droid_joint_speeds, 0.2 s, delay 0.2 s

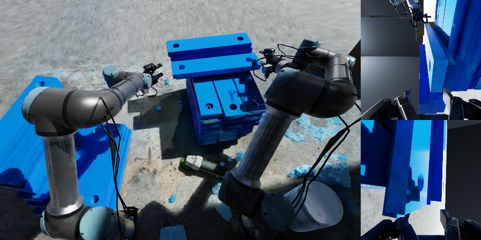R joints 55 -47 64 13 44 -112, 822 -491 387, 91 23 -34, 33 9 94, 57. L joints 78 -51 82 -32 -227 90, 770 91 386, 57 -82 0, 0 0 -100, 62. Camera -112 18 1168, 56 -1 -83, -6 -100 -3

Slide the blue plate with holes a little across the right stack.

[0.01, -0.02, 0.04, -0.02, 0.01, 0.01, 0.36, 0.00, 0.00, 0.00, 0.00, 0.00, 0.00, 0.29]
